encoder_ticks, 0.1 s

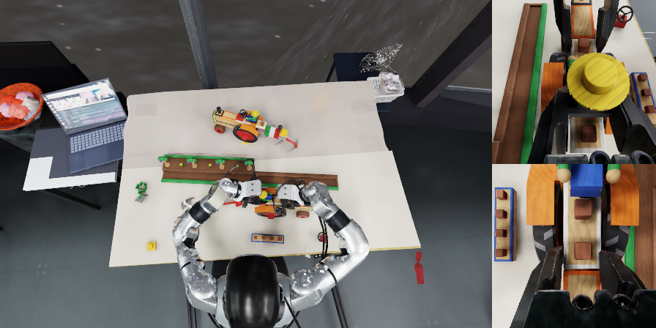R joints -67 -71 51 -7 35 37 68, 289 -121 120, 4 53 -85, 100 -9 -1, 31. L joints -72 37 -43 5 -35 40 -63, 296 -50 146, -8 -81 -59, -100 10 1, 29. Camera 77 4 1031, 37 1 -93, -3 -100 -2
1280,1240,2623,1972,2448,2466,2821,31,1232,2473,1560,2108,1651,2509,1328,29

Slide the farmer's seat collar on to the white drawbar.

1280,1240,2623,1972,2448,2466,2821,17,1228,2454,1560,2113,1649,2521,1344,16
